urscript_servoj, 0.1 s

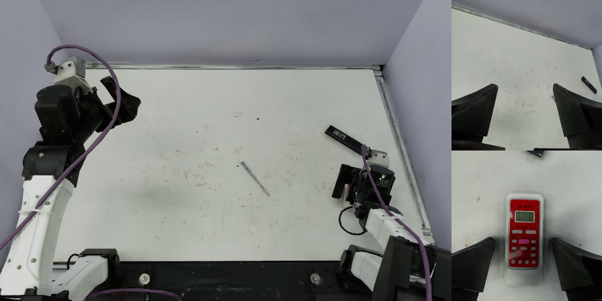R joints -16 63 12 7 0 0, 249 -375 19, 71 -21 -67, -27 -96 1, 85. L joints -1 58 62 -23 11 -24, 334 259 317, 92 -19 -33, -3 -90 43, 90. Camera -164 12 939, 51 0 -86, -1 -100 0
servoj([-0.2845, 1.0983, 0.2174, 0.1299, 0.0075, -0.0016]) # right
rq_move(14) # right
servoj([-0.0112, 1.0210, 1.0783, -0.4080, 0.1956, -0.4204]) # left
rq_move(0) # left

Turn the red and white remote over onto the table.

servoj([-0.2845, 1.1003, 0.2070, 0.1291, 0.0085, -0.0015]) # right
rq_move(27) # right
rq_move(2) # left
